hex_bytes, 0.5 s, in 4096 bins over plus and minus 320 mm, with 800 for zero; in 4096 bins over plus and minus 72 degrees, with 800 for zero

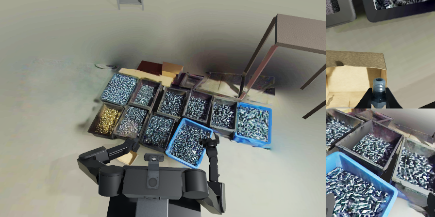R 360 1240 569, 5 36 93, 96 -27 6, 99. L -210 1397 521, 10 98 16, 88 -1 -48, 14. Camera 1577, 1 84 55, 100 -1 0

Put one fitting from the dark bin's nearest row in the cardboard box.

8008008008008008000186BD71F99A80E80E839FFF
